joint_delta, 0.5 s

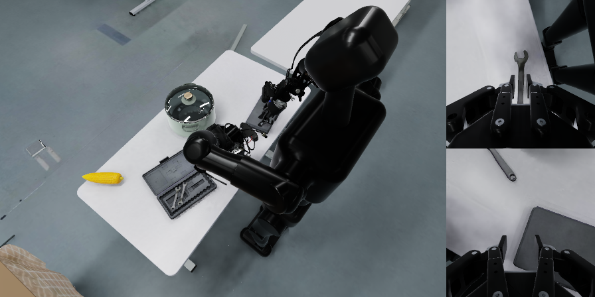R joints 88 -40 -35 115 -63 7 -28, 314 -167 93, 33 22 -92, 56 -83 0, 43. L joints -87 9 27 -90 114 -28 -18, 265 37 59, -6 -27 -96, -98 21 0, 21. Camera -53 507 1113, 34 -37 -86, -75 -66 -1

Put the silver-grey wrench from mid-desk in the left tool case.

R499464492508510491495506 L497551502474490498512479
